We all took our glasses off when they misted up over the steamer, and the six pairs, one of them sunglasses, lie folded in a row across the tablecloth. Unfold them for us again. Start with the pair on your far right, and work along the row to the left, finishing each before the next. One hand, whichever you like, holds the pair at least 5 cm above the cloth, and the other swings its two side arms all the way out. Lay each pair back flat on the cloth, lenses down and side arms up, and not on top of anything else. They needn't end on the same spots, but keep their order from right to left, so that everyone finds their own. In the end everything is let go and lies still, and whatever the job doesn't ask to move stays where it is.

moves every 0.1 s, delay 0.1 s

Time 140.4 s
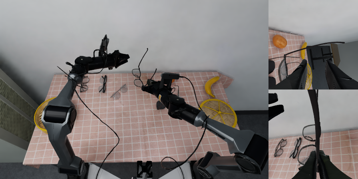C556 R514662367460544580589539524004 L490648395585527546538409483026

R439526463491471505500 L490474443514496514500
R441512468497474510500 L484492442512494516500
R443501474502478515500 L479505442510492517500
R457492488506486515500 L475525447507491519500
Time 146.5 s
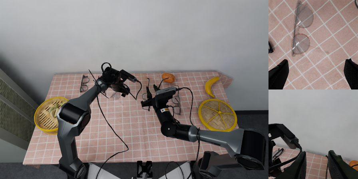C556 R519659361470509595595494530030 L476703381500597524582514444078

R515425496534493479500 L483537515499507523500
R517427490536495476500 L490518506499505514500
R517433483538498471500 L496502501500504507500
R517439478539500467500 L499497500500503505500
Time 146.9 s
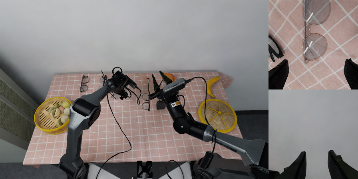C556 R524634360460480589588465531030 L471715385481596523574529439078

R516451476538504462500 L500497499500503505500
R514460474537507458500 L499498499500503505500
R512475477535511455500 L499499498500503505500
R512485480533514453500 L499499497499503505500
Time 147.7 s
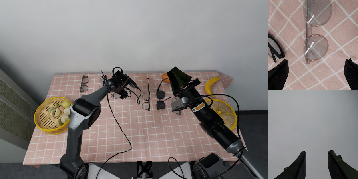C556 R534614345442463573520407469030 L471714386481595524574530439078

R524517502521524451500 L499499497499503504500
R528518504520525452500 L499499497499503504500
R521512505513518468500 L499499497499503505500
R511507504507510482500 L499499497499503505500
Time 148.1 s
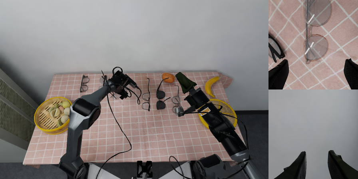C556 R541619345444475579464422449030 L471714386481595524574530439078

R505501503503504494500 L499499497499503504500
R503500503501502498500 L499499497499503504500
R503499503 L499499497499503505500
R503499503 L499499497499503505500
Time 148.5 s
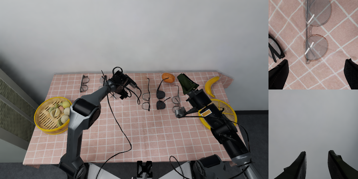C556 R542620344446476580455427448030 L471714386481595524574530439078

R503499503 L499499497499503504500
R503499502 L499499497499503504500
R502498502 L498499498499503505500
R502498502 L499499497499503505500
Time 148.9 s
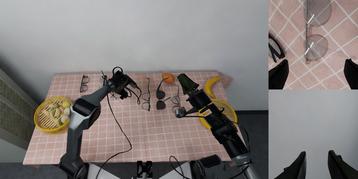C556 R542620344446476581455428448030 L471715386481595524574530439078

R502498502 L499499497499503504500
R503498503 L499499497499503504500
R502498503 L498499497499503505500
R502498502 L498499498499503505500
R502498502 L499499497499503504500
R502498502 L499499497499503504500
R502498502 L498499498499503505500
R502498502 L498499497499503505500
R502498502 L499499497499503504500
R502498502 L499499497499503504500
R502498502 L498499497499503505500
R502498502 L498499497499503505500
R502498502 L499499497499503504500
R502498502 L499499497499503504500
R502498502 L499499497499503505500
R502498502 L497512501499503505500
R502498502 L496525504499504504500
R502498502 L494536507499504504500
R502498502 L491542507499503505500
R502498502 L490534505499503505500
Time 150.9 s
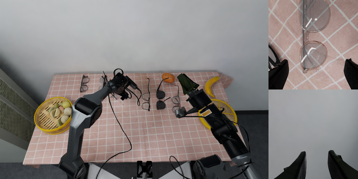C556 R542620344446476581454428448030 L472721388482595525573530438078

R502498502 L491523503499503505500
R501498501 L493516501499503505500
L493514500498503505500
R499498500 L494511499498503505500
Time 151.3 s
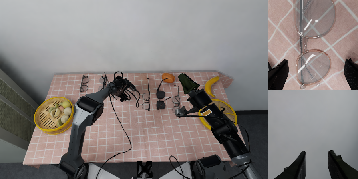C556 R543620345447476581454428449030 L470728390482595525573530438078

R499498500 L494508498498503505500
R499498500 L494508497498503505500
R499498501 L494508497498503505500
R499498501 L494508497498503505495
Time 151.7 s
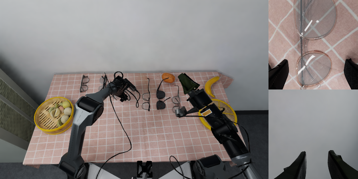C556 R543620345447476581453428449030 L470728390482595526573530439078

R499498500 L494509497498503505495
R499498500 L494509496498503506490
L494508496497502506490
R500498501 L494508495497502506490
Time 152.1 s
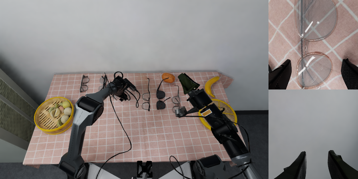C556 R543620345447476581453428448030 L470729390483595526573530439068

L494507495497503505490
L494507495497503505490
R499498500 L494506495497503506490
R499498500 L495506495497503506490
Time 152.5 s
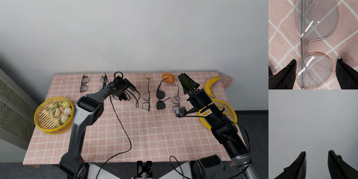C556 R543620345447476581453428448030 L470729390482595526573530439053

R499498500 L495505495498503505490
L495505496498503505490
R499498500 L495505495498503505495
L495505495498503505495
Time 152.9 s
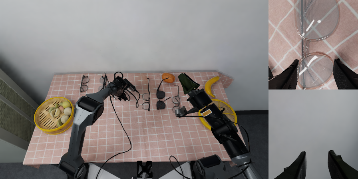C556 R543620345447476581453428448030 L470730390482595526573530439047

R489520500498494497500 L498482493498504505495
R479542500496489494500 L501460491498504504505
R472560496493484494500 L513445482499507500500
R471567491492482494500 L525438475501509496500
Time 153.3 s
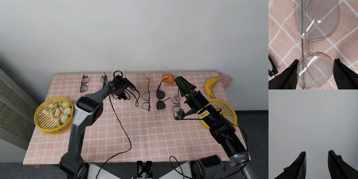C556 R539627344440480578455429447030 L469724389482595525573530439047

R473565482492480496500 L535442466502512492500
R474563476492479498500 L537449459502513491500
R476560466490478501500 L535456452500513491500
R478556460490478504500 L533459450501514491500
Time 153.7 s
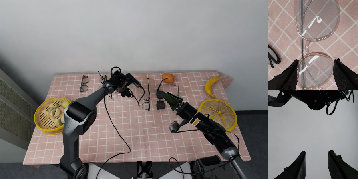C556 R531649339424490564464424445030 L481704381496595531571524434047

R486535470493485504500 L532460448501514491500
R493516484497492502500 L530460447502515490500
R498504495 L528461445502515489500
R500502499 L525462443503515488500
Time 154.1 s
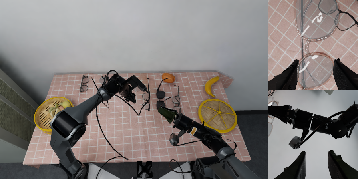C556 R526660330415492552474420446030 L491690366514593533566516426047

R500503500 L522464441503516488500
R500503500 L519465439503516488500
R499502500 L515466438502516487500
R499502500 L512467436502516487500
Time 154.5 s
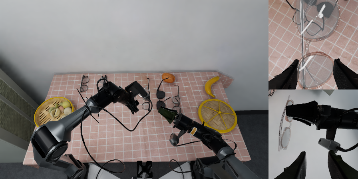C556 R526660330415492552474420446030 L499677347534588533558508419047

R499503500 L507479456502512492500
R500503500 L504491476502508497500
R500502500 L501500491501505501500
R500502500 L500503495501504503500
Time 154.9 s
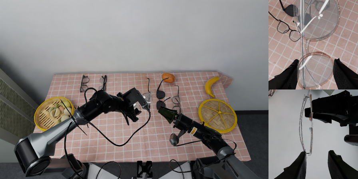C556 R526660330415492552474420446030 L502669335547583530551502414047

R500502500 L499503495501504503500
R499502500 L499503496501504503500
R499502499 L499503496502504503500
R499502499 L499503496502504503500
R500502500 L499503496501504503500
R500502500 L499502496501504503500
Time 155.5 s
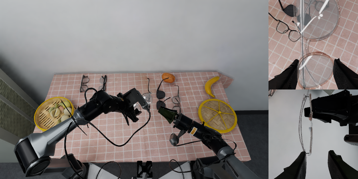C556 R526660330415492552474420446030 L502669335548583530551502414047

R500502500 L499502496502504503500
R500502500 L499502496502504503500
R499502500 L499502496501504503500
R499502499 L498502496501504504500
R500502500 L498502496502504504500
R500502500 L498502496501504503500
L499502496501504503500
R499502499 L498502496502504504500
R500502500 L498502496502504504500
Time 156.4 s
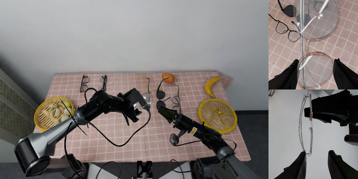C556 R526660330415492552474420446030 L502669335548583530550502414047

R500502500 L498502496501503504500
L498502496502504504500
R499502499 L498502496502504504500
R500502500 L498502497502504504500
R500502500 L498502497502504504500
L498502497502504504500
R491505506497499502500 L498502497502504504500
R484507511494499504500 L498502497502503504500
R487505512495500504500 L498502497501503503500
R489501515497503503500 L498501498
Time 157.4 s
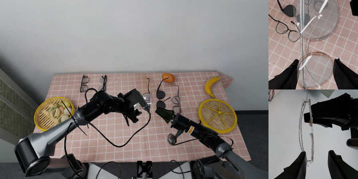C556 R523661331413492550478417449030 L502670334547583530549503413047

R488499514499502502500 L498501498
R487499513 L499501498
R490499512 L499501498
R492500510 L498501498
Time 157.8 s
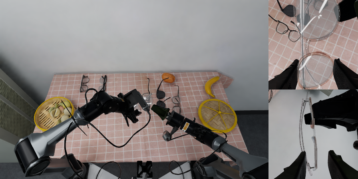C556 R519662334414492550479415451030 L502670334547583530548504413047

R493499509 L499501498
R494499508 L499501498
R494499507 L498501498
R494500507 L498501498
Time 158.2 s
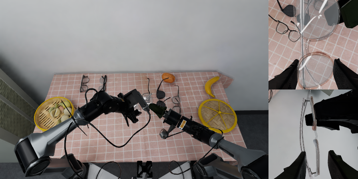C556 R516662336414492550479415451030 L502670334547583530548504413047

R495500507 L499501498
R497500506 L499501498
R499500504 L498501498
R499500503499502500470 L498501498
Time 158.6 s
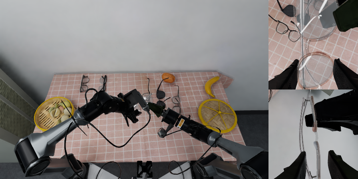C556 R514662337414492551479415451030 L502670334547583530548504413047

R500500503499502500470 L499501498
R500500503499501500484 L499501498
R501500503 L499501498
R501500503 L499501498
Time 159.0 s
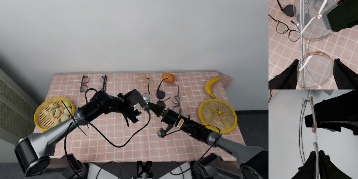C556 R514662337414492551479415452004 L502670334547583530548504413047

R500500503 L499501498
R500500503 L499501498
R500500503 L499501498
R500500503 L499501498
R500500503 L499501498
R500500502 L499501498
R501500502 L499501498
R501500502 L499501498
R501500502 L499501498
R501500502 L499501498
R501500502
R501500502
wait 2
L500500499500501501516
L500500499500501501516
L501499500500499500509
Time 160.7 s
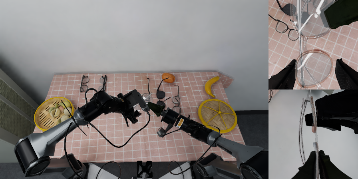C556 R514662338414493551479415452004 L502670333546584528546504412058

L502497504501498498500
L503497504500497497500
L503497504500497497500
R500500499493500505497 L494481498499497498500
R501500500485500509497 L485466493497497499500
